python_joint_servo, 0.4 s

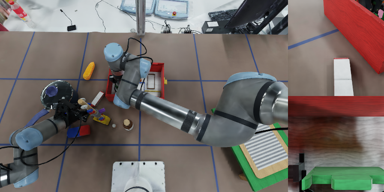R joints 32 -16 41 -74 111 69, 554 96 35, 2 0 -100, -5 -100 0, 41. L joints -16 -90 -99 -157 -67 -44, 405 288 50, 61 -36 -71, -51 -86 0, 41. Camera 188 -20 788, 36 -1 -93, 0 -100 1
right.servo_j([0.561, -0.285, 0.708, -1.292, 1.929, 1.207])
right.gripper.move(0.041)
left.servo_j([-0.287, -1.574, -1.719, -2.738, -1.169, -0.774])
left.gripper.move(0.041)

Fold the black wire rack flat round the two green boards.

right.servo_j([0.561, -0.283, 0.705, -1.291, 1.929, 1.207])
right.gripper.move(0.056)
